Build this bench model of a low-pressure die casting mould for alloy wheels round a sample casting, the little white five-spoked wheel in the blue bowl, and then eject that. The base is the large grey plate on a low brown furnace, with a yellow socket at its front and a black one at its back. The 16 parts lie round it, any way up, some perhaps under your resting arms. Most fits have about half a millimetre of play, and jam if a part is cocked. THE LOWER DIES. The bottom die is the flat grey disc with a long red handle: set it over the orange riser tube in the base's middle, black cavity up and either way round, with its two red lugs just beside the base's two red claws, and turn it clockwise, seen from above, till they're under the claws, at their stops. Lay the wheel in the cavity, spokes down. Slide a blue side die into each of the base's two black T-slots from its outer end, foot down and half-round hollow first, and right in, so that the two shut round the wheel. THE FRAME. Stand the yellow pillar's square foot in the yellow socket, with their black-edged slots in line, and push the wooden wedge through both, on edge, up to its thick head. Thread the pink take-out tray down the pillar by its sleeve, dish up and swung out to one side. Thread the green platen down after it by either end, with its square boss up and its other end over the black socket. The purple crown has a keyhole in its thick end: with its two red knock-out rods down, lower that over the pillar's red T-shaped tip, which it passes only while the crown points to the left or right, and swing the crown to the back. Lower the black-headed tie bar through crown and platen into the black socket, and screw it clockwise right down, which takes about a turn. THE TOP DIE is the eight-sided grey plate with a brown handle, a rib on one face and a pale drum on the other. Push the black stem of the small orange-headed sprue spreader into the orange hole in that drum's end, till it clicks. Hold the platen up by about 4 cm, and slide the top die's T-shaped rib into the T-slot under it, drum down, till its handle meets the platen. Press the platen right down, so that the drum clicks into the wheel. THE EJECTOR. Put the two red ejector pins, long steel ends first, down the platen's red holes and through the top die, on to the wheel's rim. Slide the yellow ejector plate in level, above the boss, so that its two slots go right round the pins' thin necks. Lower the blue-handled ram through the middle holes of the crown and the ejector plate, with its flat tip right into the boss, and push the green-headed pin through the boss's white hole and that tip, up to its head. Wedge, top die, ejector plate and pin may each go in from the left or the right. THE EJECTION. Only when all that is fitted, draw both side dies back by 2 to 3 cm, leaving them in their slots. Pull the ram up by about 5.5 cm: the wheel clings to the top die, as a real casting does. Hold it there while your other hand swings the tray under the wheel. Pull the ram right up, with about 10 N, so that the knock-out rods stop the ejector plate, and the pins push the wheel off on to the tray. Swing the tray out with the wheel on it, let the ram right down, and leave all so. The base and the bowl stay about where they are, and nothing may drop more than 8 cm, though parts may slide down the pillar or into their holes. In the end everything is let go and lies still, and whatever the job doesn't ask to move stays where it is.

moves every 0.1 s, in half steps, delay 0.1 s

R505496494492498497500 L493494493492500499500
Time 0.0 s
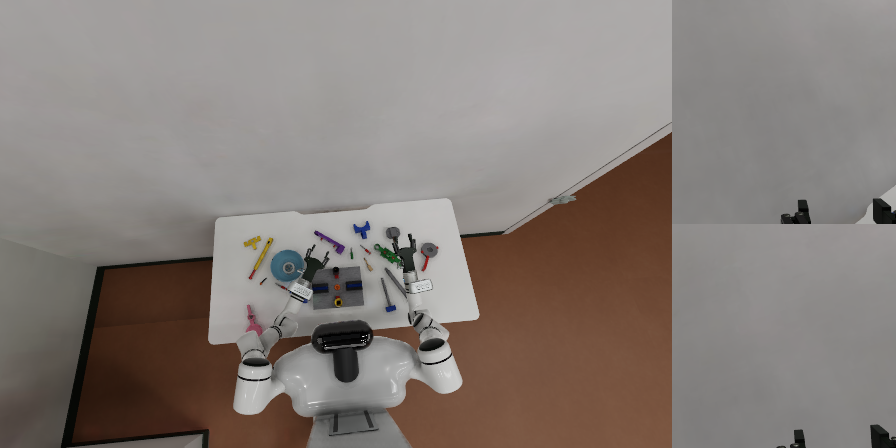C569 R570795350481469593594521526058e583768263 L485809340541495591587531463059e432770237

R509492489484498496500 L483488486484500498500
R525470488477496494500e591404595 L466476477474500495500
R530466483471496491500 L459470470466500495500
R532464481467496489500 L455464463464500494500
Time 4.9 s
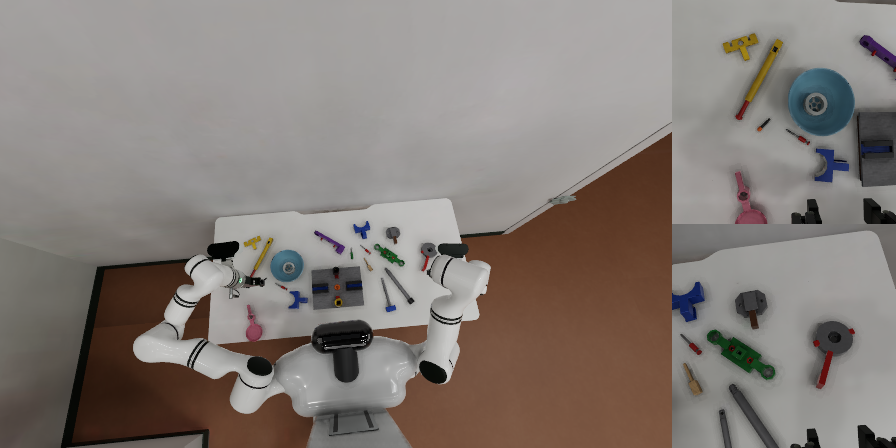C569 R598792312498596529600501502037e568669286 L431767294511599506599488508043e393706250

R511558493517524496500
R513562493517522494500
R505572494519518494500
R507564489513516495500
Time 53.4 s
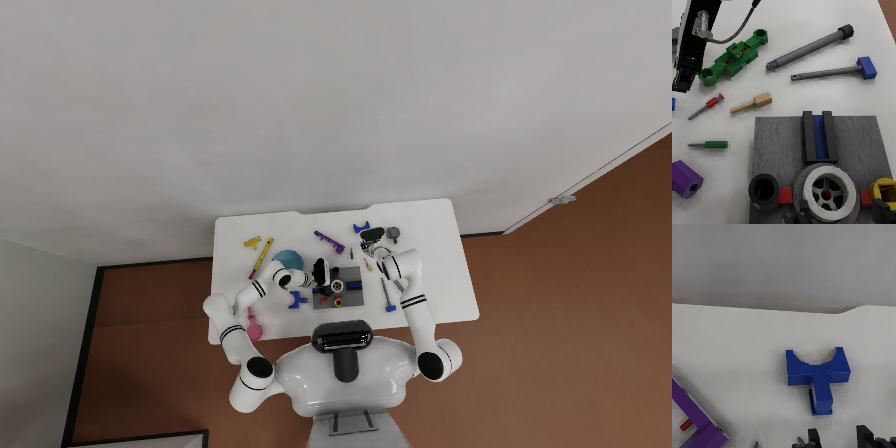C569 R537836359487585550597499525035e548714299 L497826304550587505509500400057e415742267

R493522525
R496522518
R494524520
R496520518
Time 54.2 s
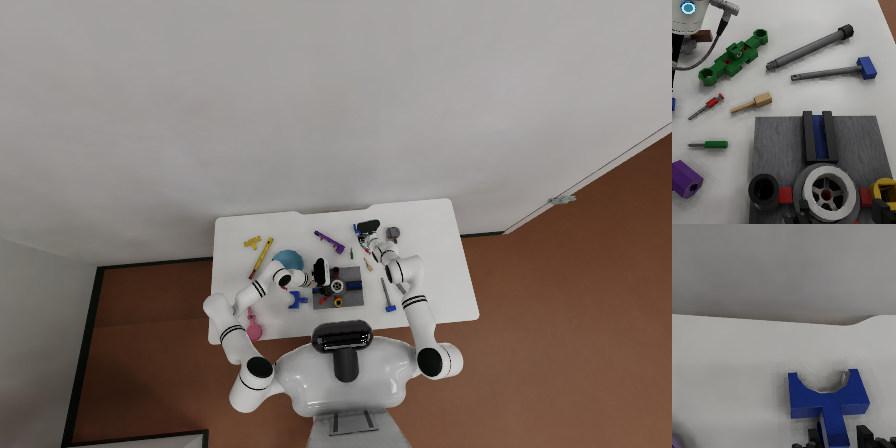C569 R536843367488586550597500525035e552727298 L497826304550587505509500400057e415742267

R498512504
R499514506
R500516504
R500514502
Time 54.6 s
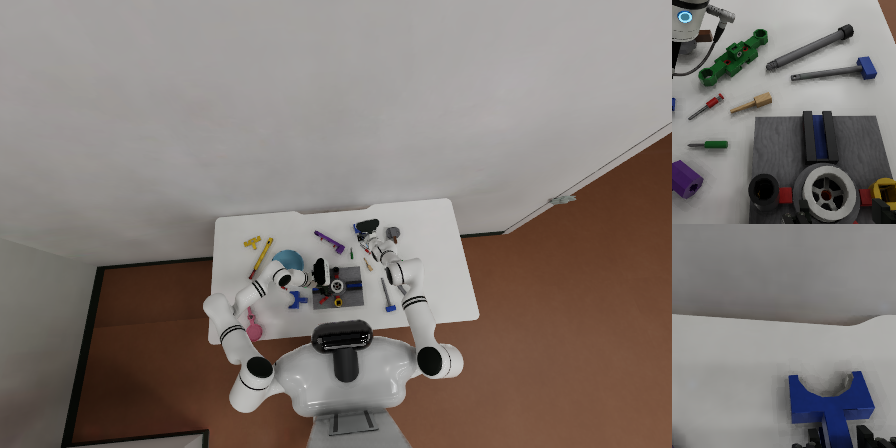C569 R535846369487586550597500525035e553730297 L497826304550587505509500400057e415742267

R500508500
hold
hold
hold
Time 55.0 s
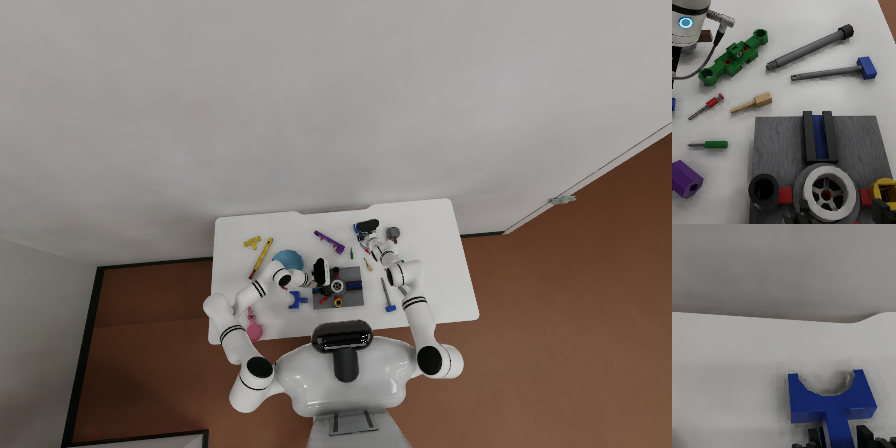C569 R535846369487586550597500525035e553732297 L497826304550587505509500400057e415742267

R500500500500500500465
R500500500500500500465
R500500500500500500478
R500500500500500500483
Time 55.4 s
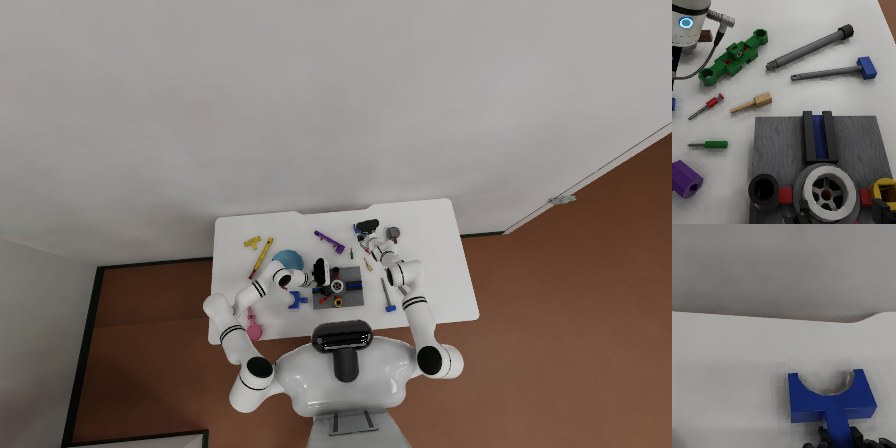C569 R535847369487586550597500525018e553731297 L497826304550587505509500400057e414742266

R500500500500500500483
R500500500500500500483
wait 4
R500480500 L498502484501498494500
R500462500 L495502467503494488500
R500446504502498500490 L491502445504490482500
R500440504502494500490 L493502431502486476500
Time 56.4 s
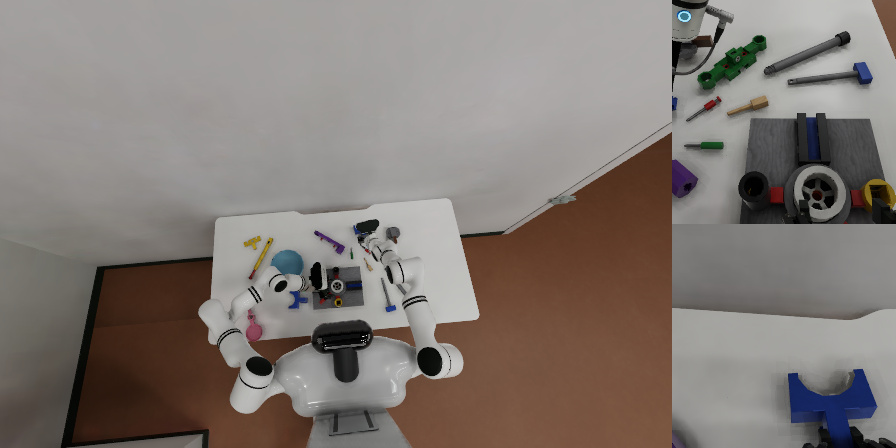C569 R535842367487587548597500526018e554725299 L497825298556582509513501401057e410745259

R501458488500484500490 L492504439502488480500
R504472480500476502490 L494504455501492486500
R511486465498472502490 L498500480501496492500
R518488460498468502490 L499500494
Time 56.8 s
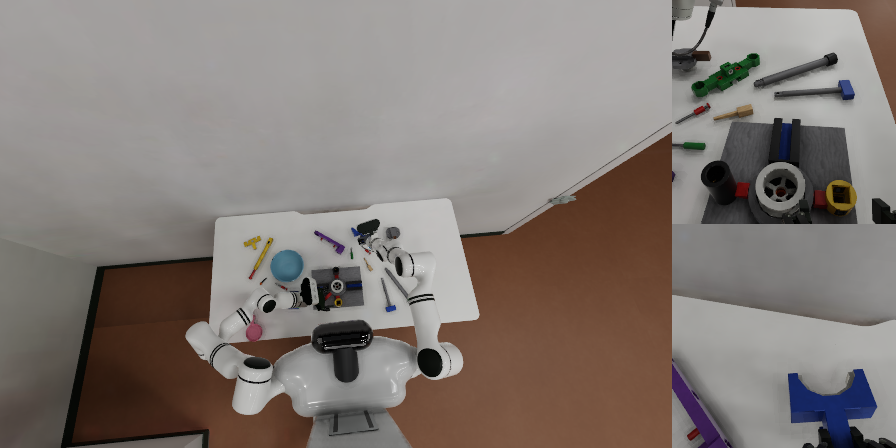C569 R534837360479587544591501542018e562717301 L496826289564576513519500402057e404748245

R516490455498466502490
R520490456498468502490
R521492452498468504490
R521494452498466504490
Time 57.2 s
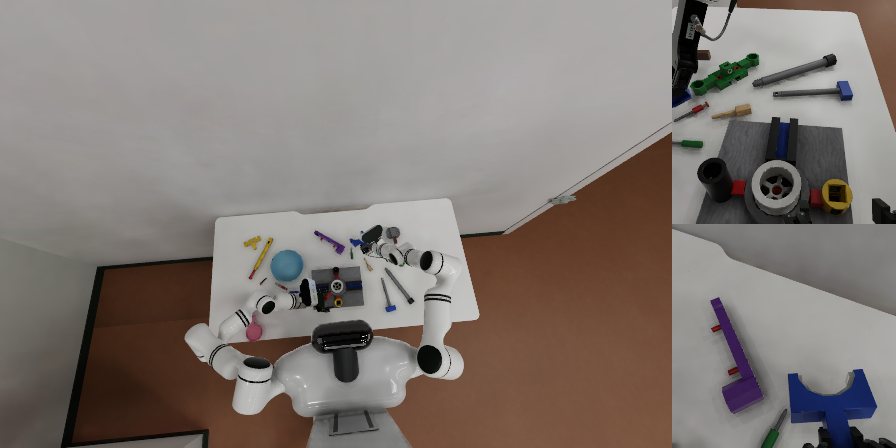C569 R534835350465587534575504566018e581717299 L496826289564575513519500402057e404748244

R527498450500468504490
R525500446500468504490
R524500442499470506490
R520500442499470506490
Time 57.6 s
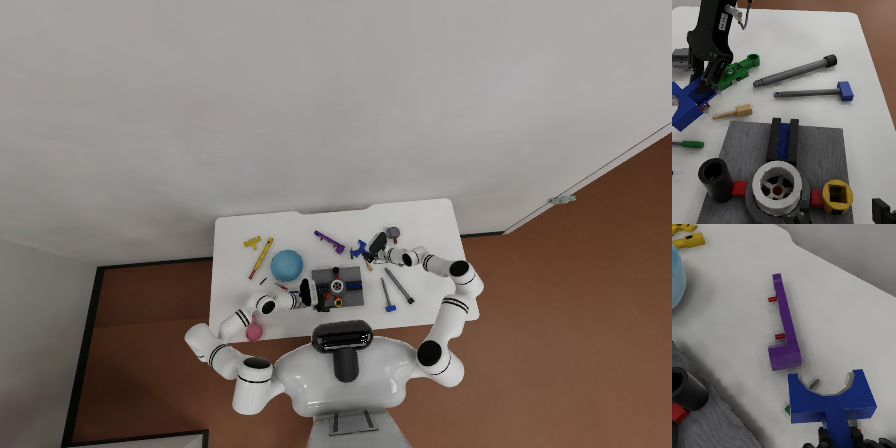C569 R535833339454585525555505584018e600725291 L496826289564575513519500402057e404748244

R520502440499468508490
R514498441501468510490
R514500441499472510490
R508500438501468510490
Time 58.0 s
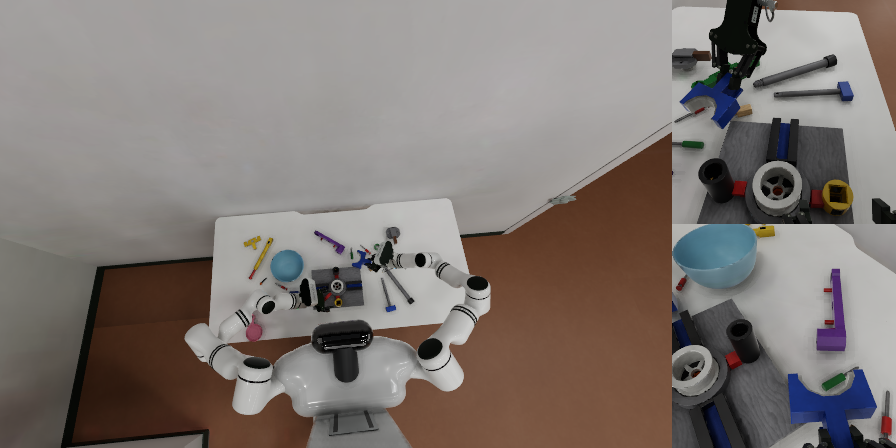C569 R538832329445582515534506594018e609731283 L496826289564575513519500402057e404748244

R506498442503468512490
R506498440503470514490
R503496446503474514490
R503496452503478512490
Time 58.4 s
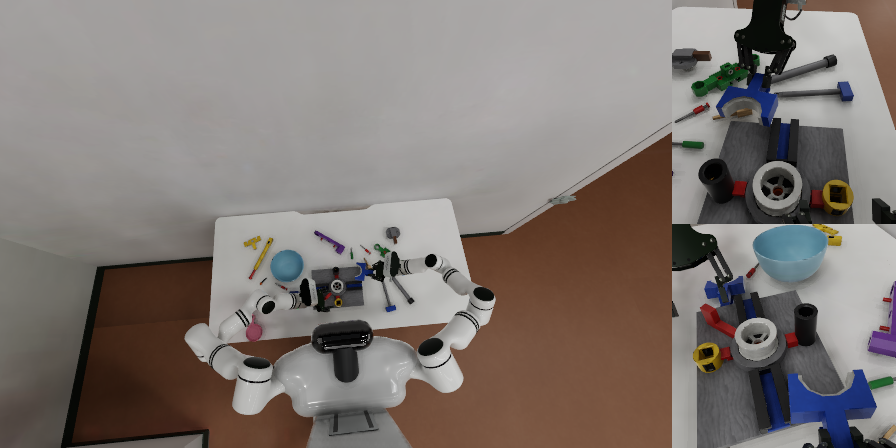C569 R539832316435576502507503600018e613737275 L496826289564575513519500402057e404748244

R500496464503482510490
R501498472501486508490
R498498478501488506490
R498498482501490506490
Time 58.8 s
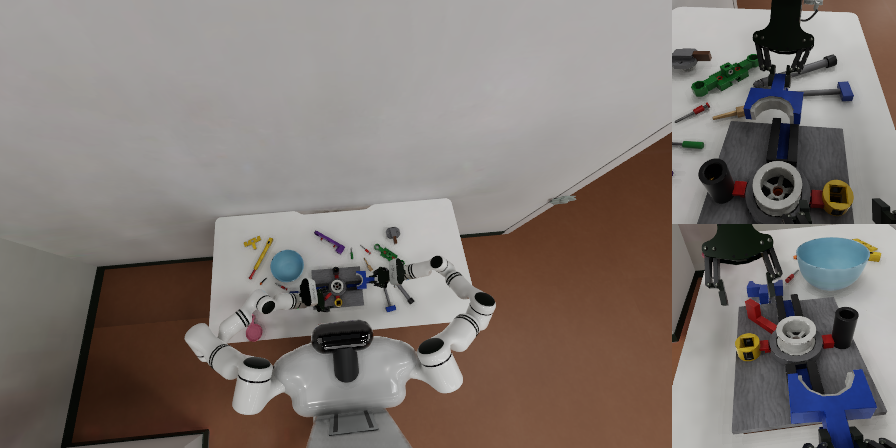C569 R540831310432573496496501600018e613740273 L496826289564575513519500402057e404748244

R497498488502494504490
R495504493
R492508495500498502490
R492512495
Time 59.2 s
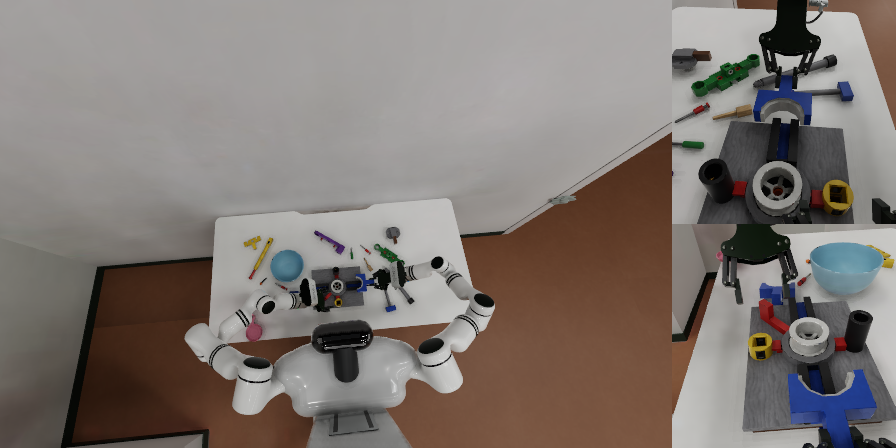C569 R540832308430572494492500600018e613741272 L496826289564575513519500402057e404748244

R492510495
R494506499
hold
hold
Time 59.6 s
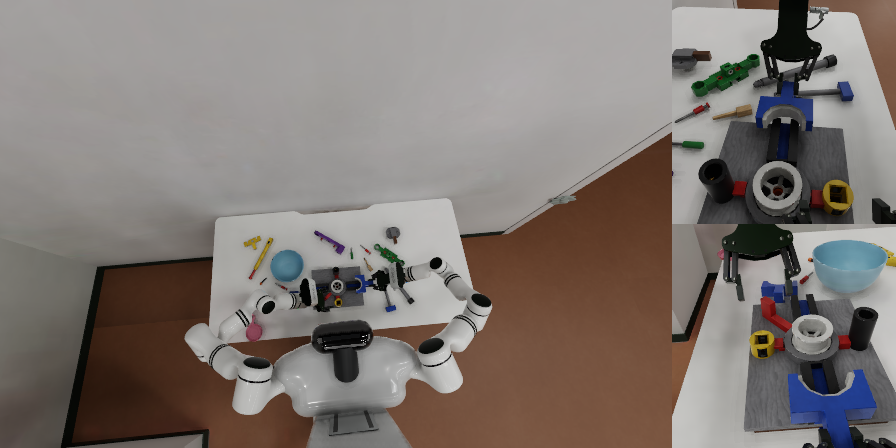C569 R539834308430571494492501600018e612743272 L496826289564575513519500402057e404748244

hold
hold
R494508499502498500490
R490514497
R492512497
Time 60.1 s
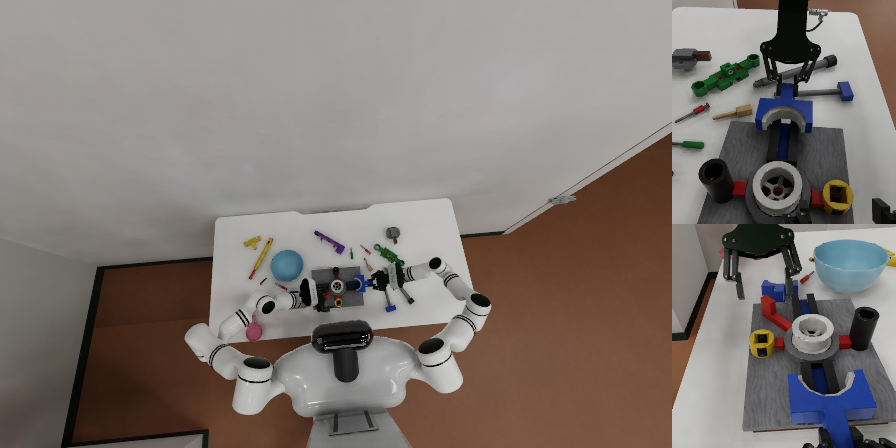C569 R538835307430571494491500600018e611744272 L496826289564575513519500402057e404748244

R490508499
R488506501
R488504499
R488502499
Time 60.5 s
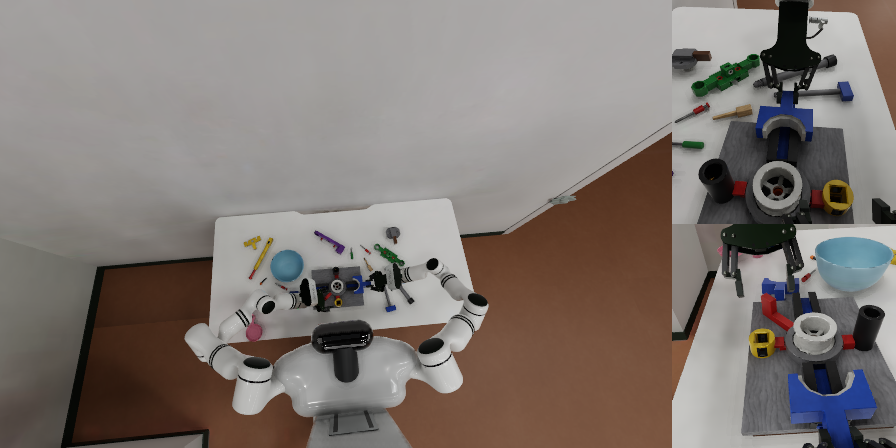C569 R536837307430571494491499600018e610745273 L496826289564575513519500402057e404748244

R486500499
R488500499
R494500499
hold
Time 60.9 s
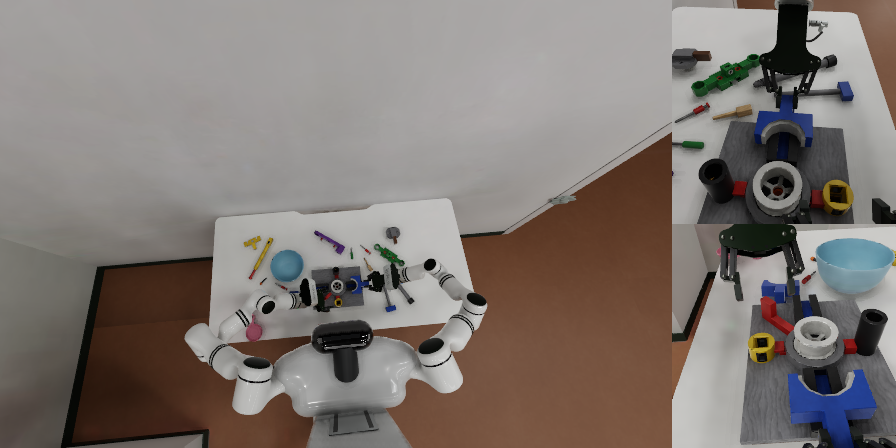C569 R534837307430571494491500600018e609745273 L496826289564575513519500402057e404748244

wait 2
R484500498
R470500497
R464500496
R464500496
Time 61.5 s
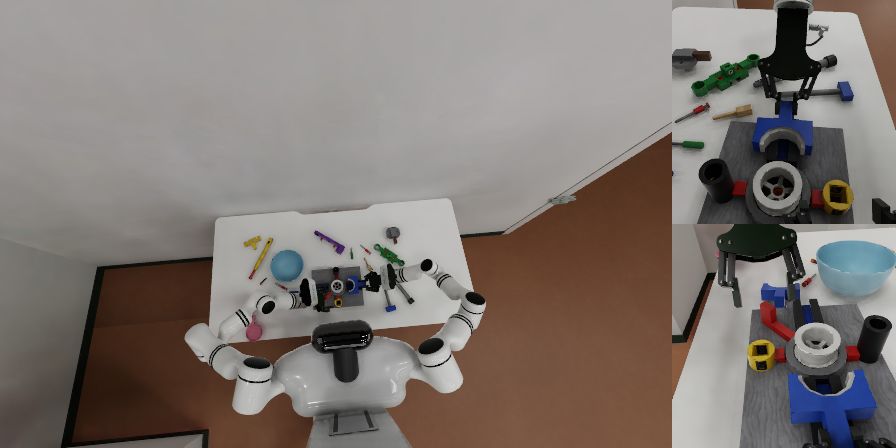C569 R529837307430571494491500600018e608745274 L496826289564575513519500402057e404748244

R464500496
R468500497
R478500498
R482500498
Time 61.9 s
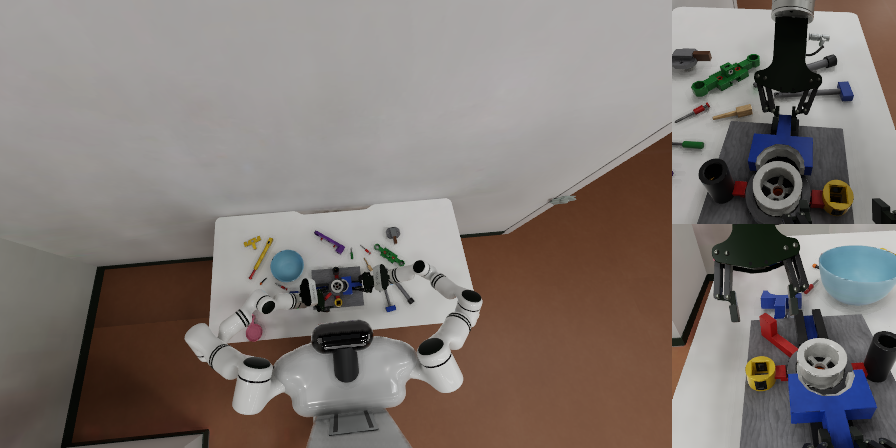C569 R523837306430571494491500600018e606746276 L496826289564575513519500402057e404748244

R484500498
R484500498
R486500499
R486500497
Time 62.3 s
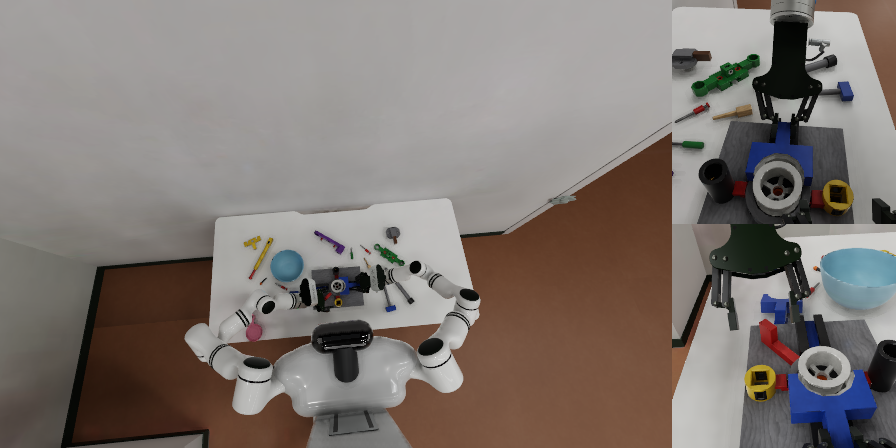C569 R520837306430571494491500600018e605746277 L496826289564575513519500402057e404748244

R486500497
R488500499
R494500499
hold
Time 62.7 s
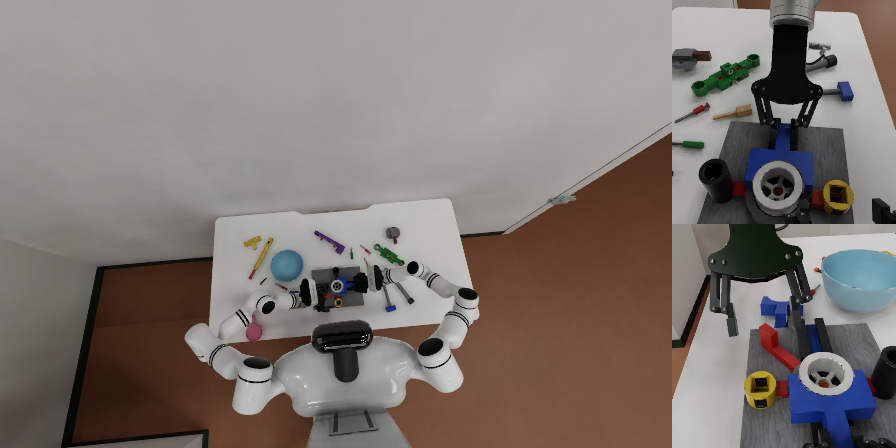C569 R519837306430571494491500600018e605746277 L496826289564575513519500402057e404748244

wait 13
R496500500500500500514
R496500500500500500513
R496500500500500500511
R500500500
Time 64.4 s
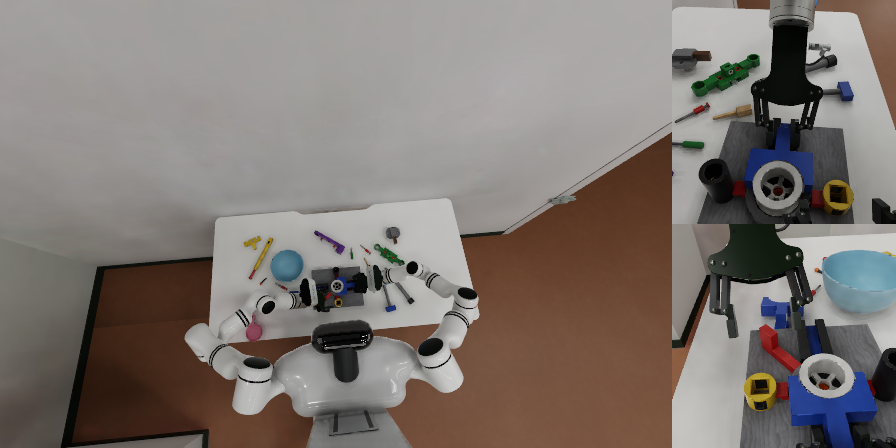C569 R518837305430571494491500600029e605746277 L496826289564575513519500402057e404748244

hold
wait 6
R512490501 L480502500499502506500
R522480502 L462502500499504512500
R528474503 L443500502500506518494
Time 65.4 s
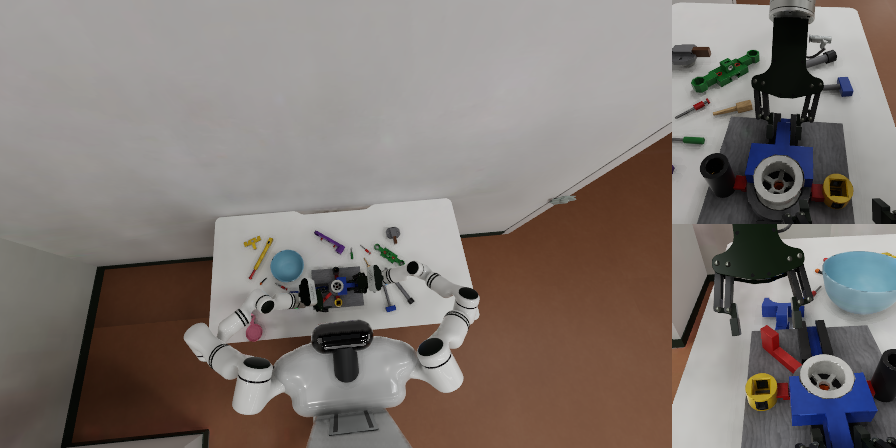C569 R520835305430571494490499600030e606745277 L492826289561578512518501402057e402745245

R528472503 L433498504500508520494
R524478502 L441498504500508516500
R520484502 L441498504498508516494
R516486502 L431500503498508520494
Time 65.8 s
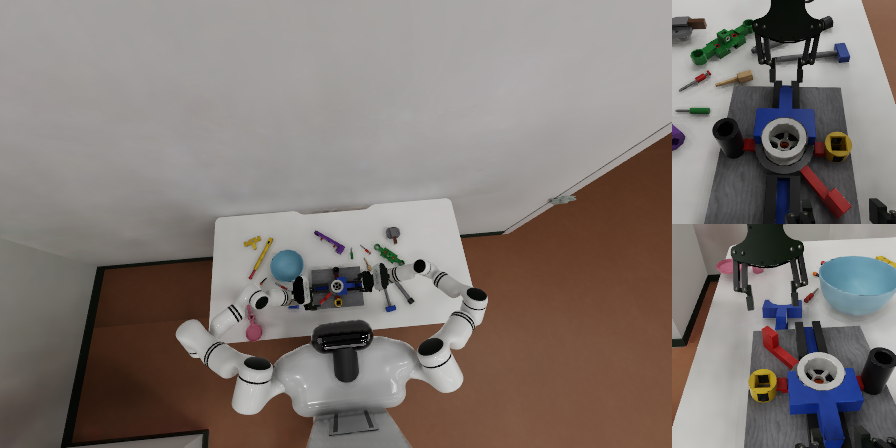C569 R524831306430572494490499600030e610741276 L481826289553584509513502401051e400740247

R514486501 L433500505500506520500
R508492501 L433500504498506518494
L431500503498508520494
L433500505498508520500
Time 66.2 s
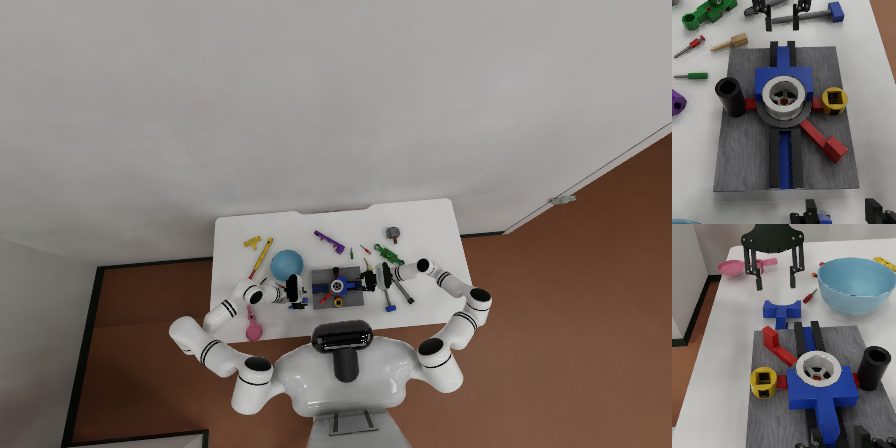C569 R526829306431572494490499600030e611740276 L465826290540592505507502400043e397733250

L443500504498508516495
L452500501497506512495e498492502
L460500500497504512500
L470500501499502508500
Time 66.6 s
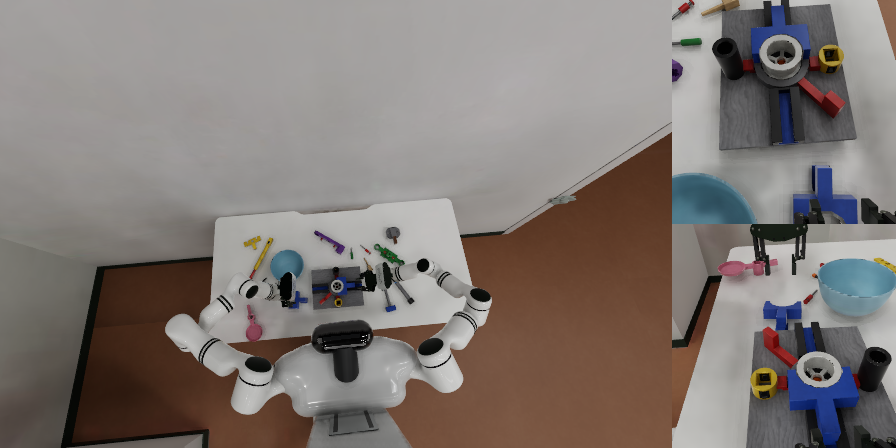C569 R526828306430571494491500600030e611740276 L455826291531595502502501400038e397729251

L476500502499502508500
L482502498
L486500499500502504500
L484502498
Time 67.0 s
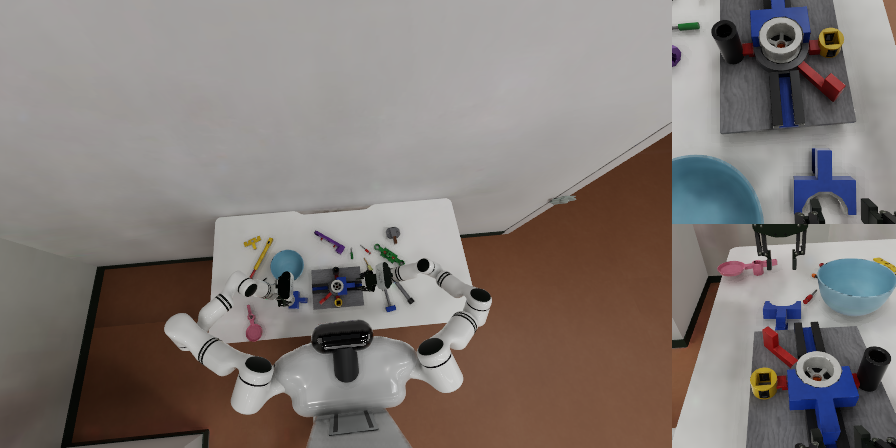C569 R526828306430571494491500600030e611740276 L452826291527596502501501400038e397728252

L484502498498502504500
L484502498497502506500
L484500500499502506500
L488500499
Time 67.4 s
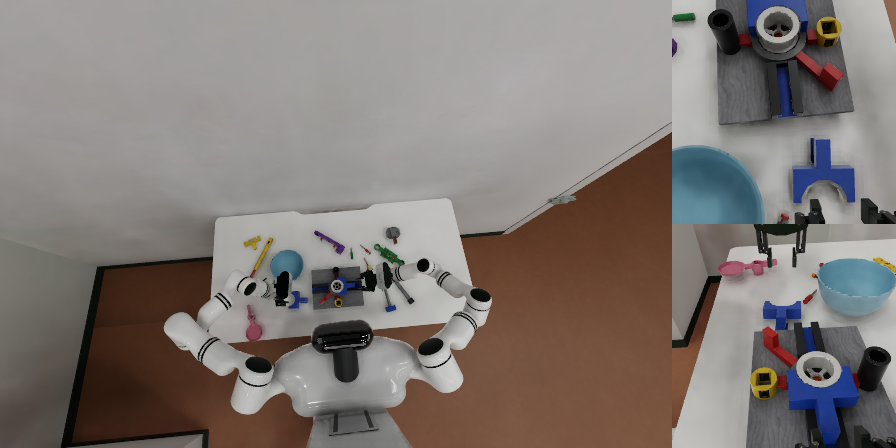C569 R526828306430571494491500600030e611740276 L449826291525597501500501400038e397728252

L494500497
hold
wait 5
L514514499
L528526499
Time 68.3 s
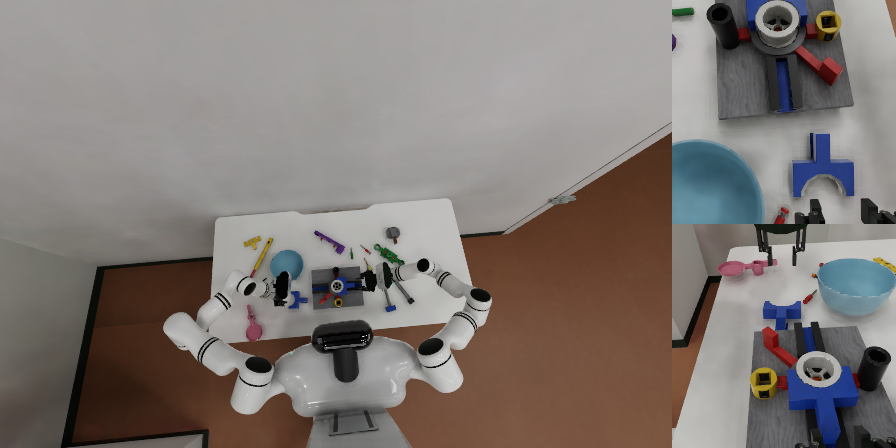C569 R526828306430571494491500600030e611740276 L448827291523597500500500400038e397728253

L548536499
L554540501
L556542499
L552540501
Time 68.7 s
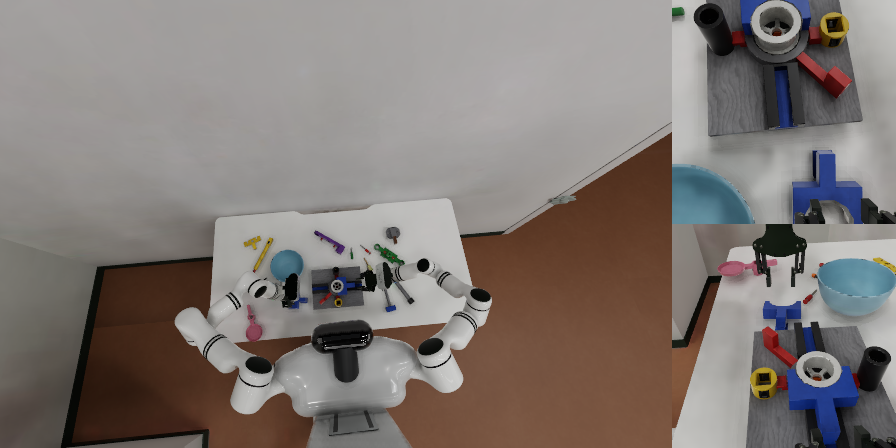C569 R526828306430571494491500600030e611740276 L457835291523597500500500400038e401735256

L536526500
L528522501
L522526502500502500500
L520522500
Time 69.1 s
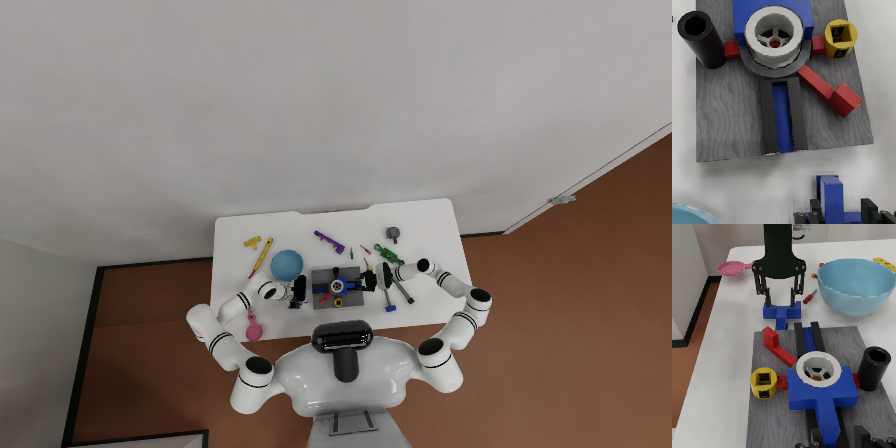C569 R526828306430571494491500600030e611740276 L463841290523597500500500400038e406740258

L516520502
L512518503
L510516503
L506512503
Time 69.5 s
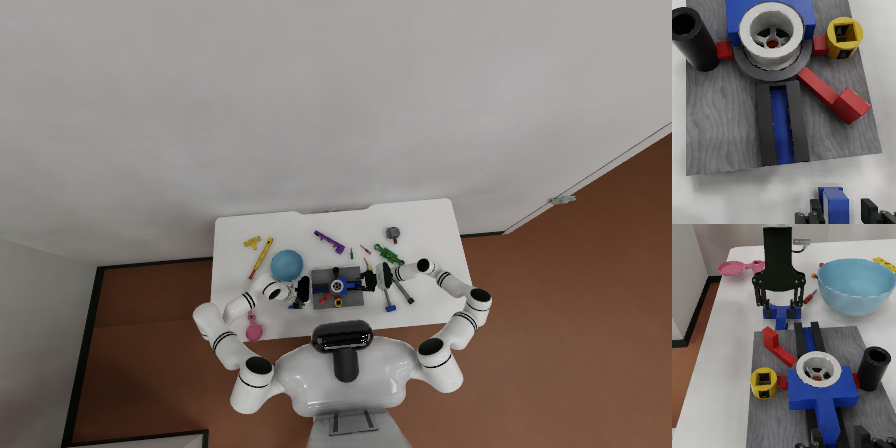C569 R526828306430571494491500600030e611740276 L465844290523597500499500400038e408742259

L506512501
L506514501
L506516499
L506512501
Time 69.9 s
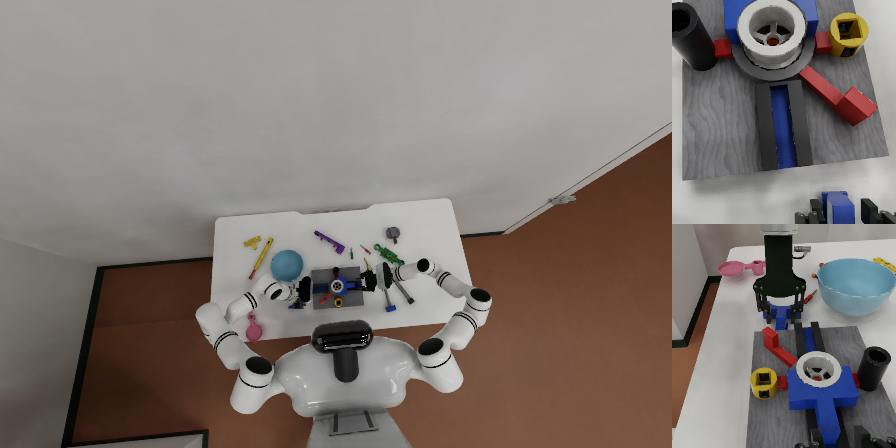C569 R526828306430571494491500600030e611740276 L466847291523597500499500400038e409744259

L504506500
L504502500
hold
hold
L502502500500500498462
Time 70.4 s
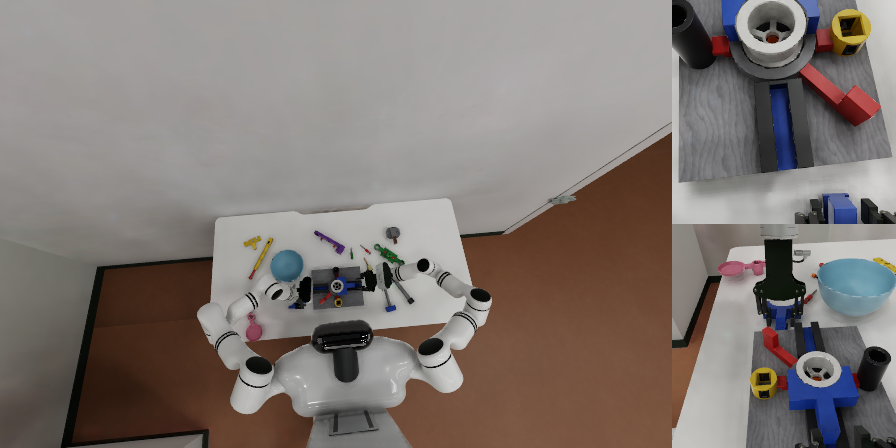C569 R526828306430571494491500600030e611740276 L466847291523597500499500400038e410744259

L500502500500500500462
L500500500498500500476
L500500500500500500482
L500500500500500500482
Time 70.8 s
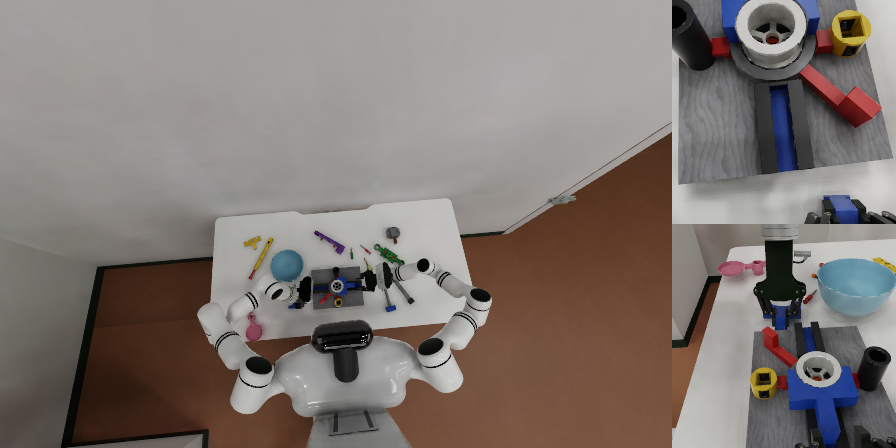C569 R526828306430571494491500600030e611740276 L466848291524597500499500400018e410745259

L502500498500500500482
hold
hold
hold
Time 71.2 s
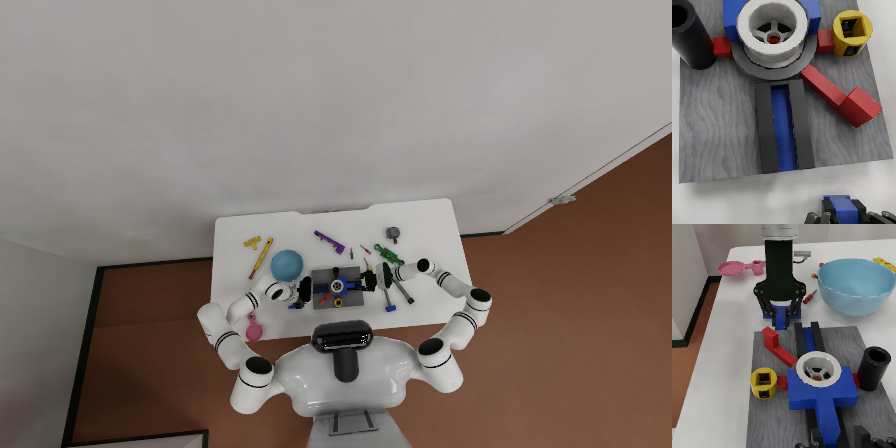C569 R526828306430571494491500600030e611740276 L466848291524597500499500400018e410744259

hold
L500480500
L500460500
L500450504502504500490
L500448504502508500490
L498464498504516500490
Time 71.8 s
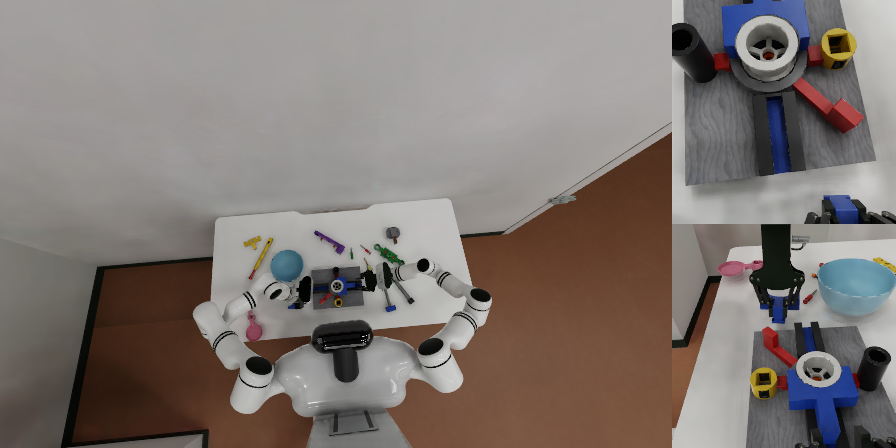C569 R526828306430571494491500600030e611740276 L467839289524597498496499400018e407741260

L498478498508524503490
L499486490508530503490
L499486488510536503490
L497488488510536503490
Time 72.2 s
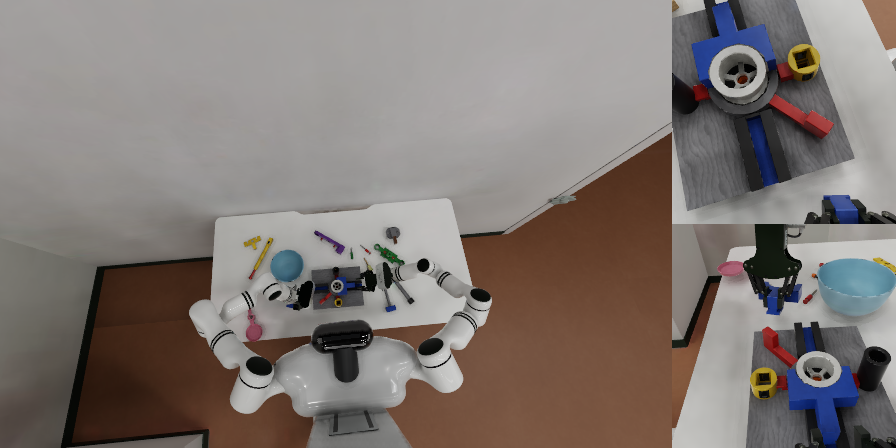C569 R526828306430571494491500600030e611740276 L467836287522598499475505403018e406737261

L499488488510536503490
L499488490510536503490
L501488490508538503490
L499488492508536503490
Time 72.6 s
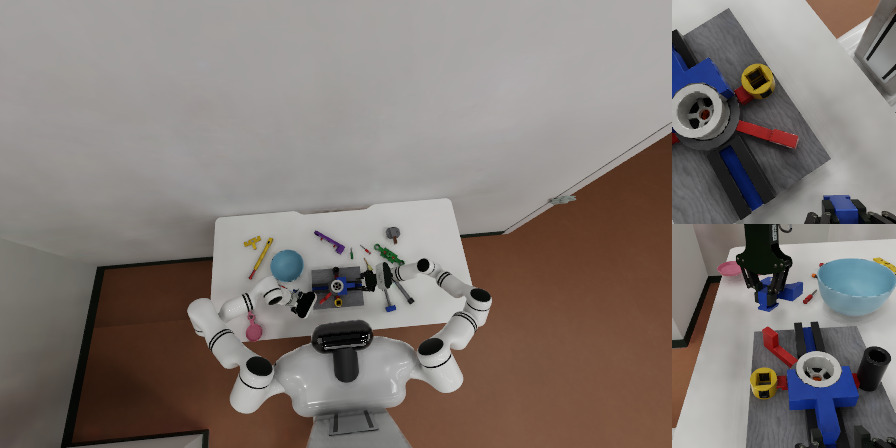C569 R526828306430571494491500600030e611740276 L467834284520598499449510415018e406734262

L499488492508536503490
L499490494508536505490
L498492496508536505490
L498492500508536503490
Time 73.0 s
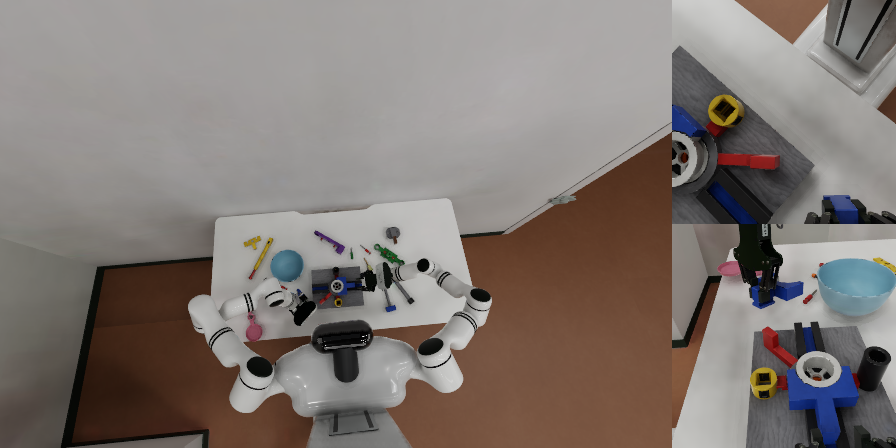C569 R526828306430571494491500600030e611740276 L467832282518598499430512429018e406732264

L498492502508536503490
L500492504508536503490
L500494504508536503490
L499494506508536503490
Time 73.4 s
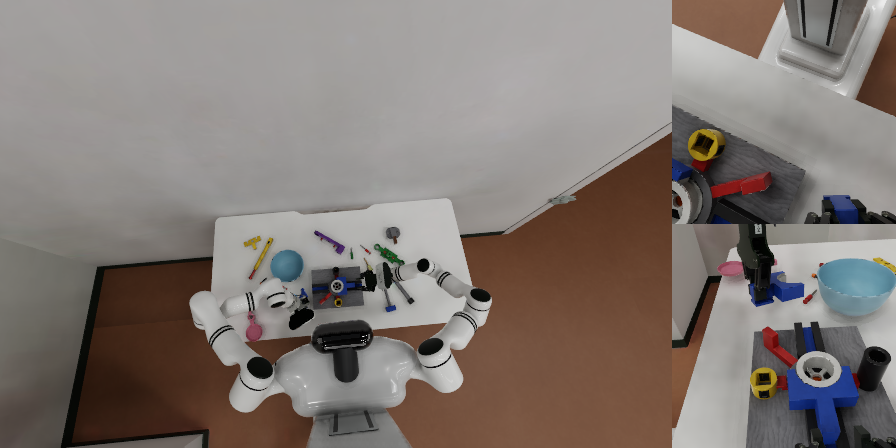C569 R526828306430571494491500600030e611740276 L467831281515599499412513455018e407730267

L499494508506538503490
L499496510506536503490
L497496512506534503490
L497496510506536503490
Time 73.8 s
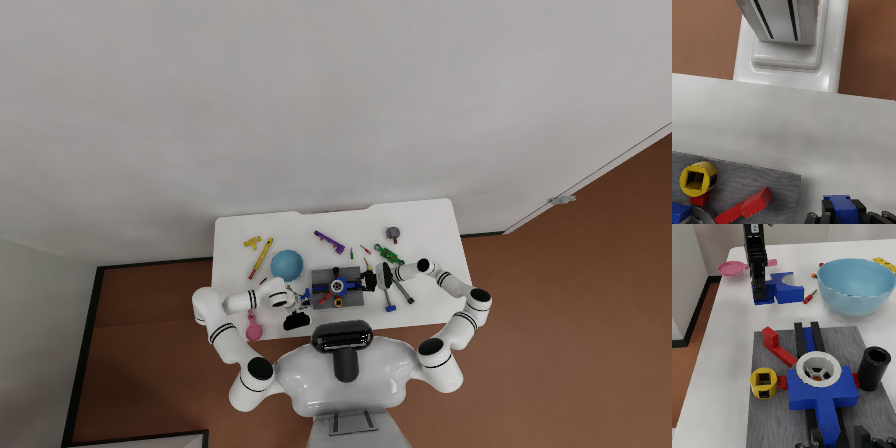C569 R526828306430571494491500600030e611740276 L467830282513599499403513482018e409727270

L499496512506536503490
L499496510506536505490
L499496510506534505490
L499496508506536503490
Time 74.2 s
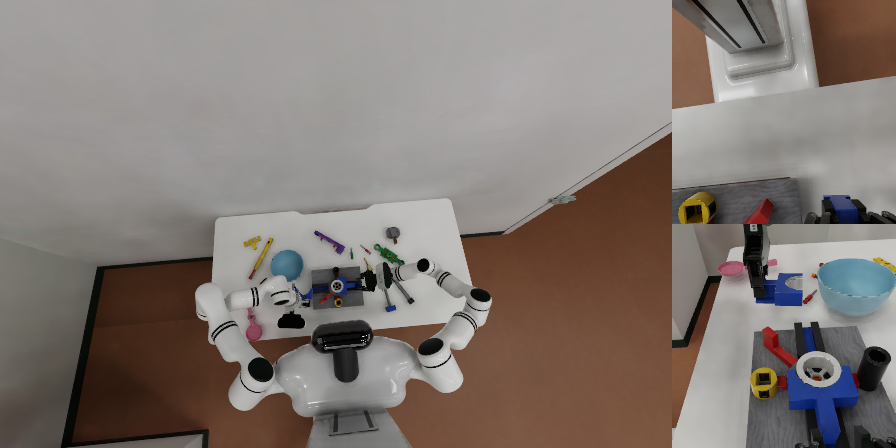C569 R526828306430571494491500600030e611740276 L467830283511599499401511510018e411725272

L499498510506536503490e506500505
L499496510504536502490e506502505
L501496512504534502490
L501498514504534502490
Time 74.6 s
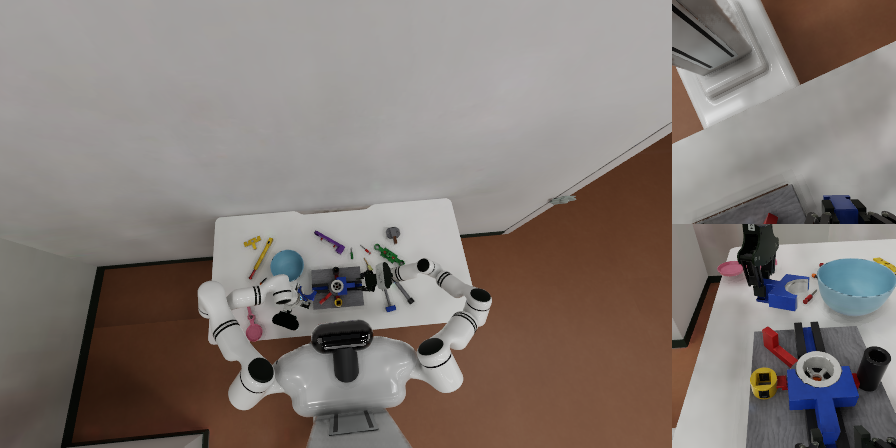C569 R526828306430571494491500600030e611740276 L467829284509600499407508537018e413724274

L499498512504536502490
L499498514504536502490
L500500516504536502490
L500500520504536502490e510506505
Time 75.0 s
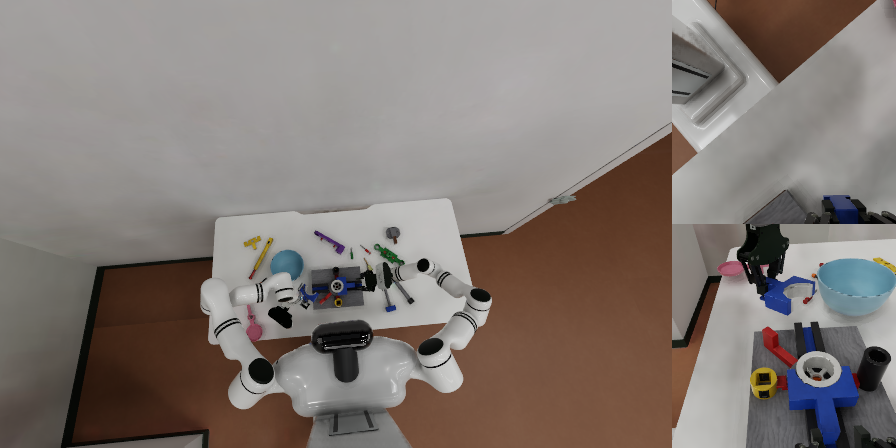C569 R526828306430571494491500600030e611740276 L466830287506600500421505561018e415723276

L500500520504536502490e510510505
L500502522502532502490
L497504526502534504490
L497504528504536504490
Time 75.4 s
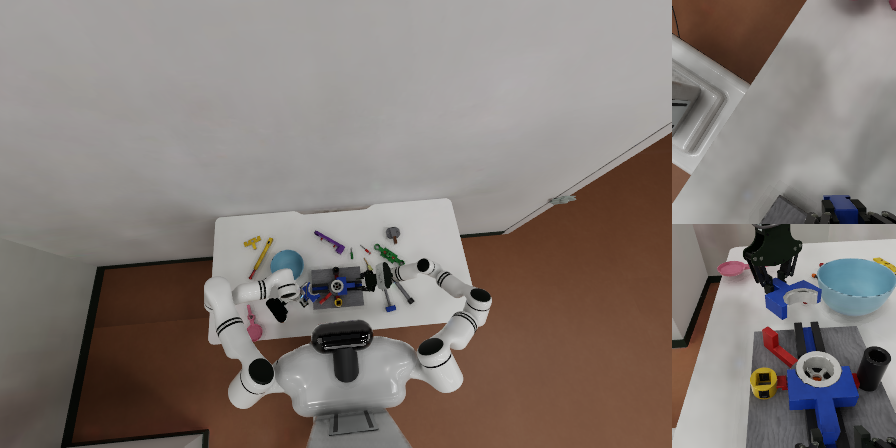C569 R526828306430571494491500600030e611740276 L466830290504600499441503581018e417724277

L499504528502536502490
L501504528502534502490e512510505
L499504532504534502490e510514503
L499506528502534502490
